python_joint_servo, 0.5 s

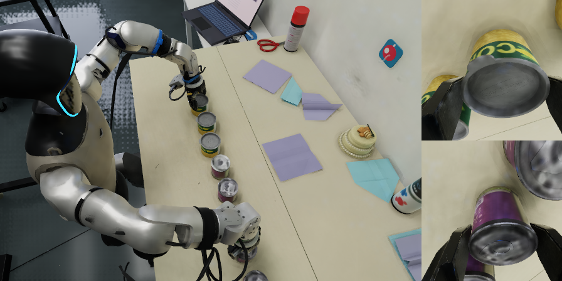R joints -99 -53 127 40 23 -17 56, 343 -251 49, 7 -14 -99, 89 46 -1, 57. L joints -98 68 -117 21 93 -45 28, 308 252 45, 14 -9 -99, 53 85 0, 64. Camera 238 -364 724, 10 55 -83, 98 -18 0
right.servo_j([-1.727, -0.923, 2.222, 0.691, 0.406, -0.296, 0.981])
right.gripper.move(0.057)
left.servo_j([-1.712, 1.180, -2.044, 0.358, 1.619, -0.789, 0.486])
left.gripper.move(0.064)

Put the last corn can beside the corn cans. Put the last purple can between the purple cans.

right.servo_j([-1.722, -0.922, 2.225, 0.698, 0.399, -0.299, 0.982])
right.gripper.move(0.016)
left.servo_j([-1.708, 1.176, -2.050, 0.367, 1.617, -0.791, 0.485])
left.gripper.move(0.024)
